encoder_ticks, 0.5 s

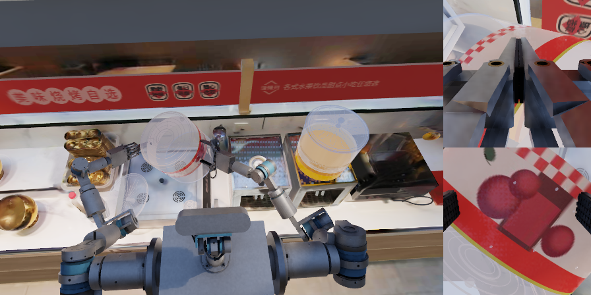R joints 131 -85 -120 -86 39 52 105, 586 54 511, 65 66 -38, -56 8 -82, 93. L joints -118 -89 65 -81 -55 81 -30, 675 328 460, 63 -70 -33, 34 -14 93, 0. Camera -159 -5 1613, 56 -3 -82, -6 -100 0
3539,1079,682,1068,2489,2645,3246,93,703,1036,2784,1132,1418,2975,1703,0

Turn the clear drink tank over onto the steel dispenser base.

3556,1155,656,1009,2579,2636,3149,93,723,1013,2773,1099,1395,3005,1676,0
